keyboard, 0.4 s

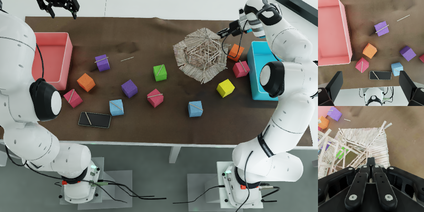R 288 1048 848, -80 60 1, 42 55 72, 3. L -384 765 723, 1 100 -4, 100 -2 -8, 88. Camera 1197, 1 92 39, 100 -1 0

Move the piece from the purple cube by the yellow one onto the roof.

R> a1 x3
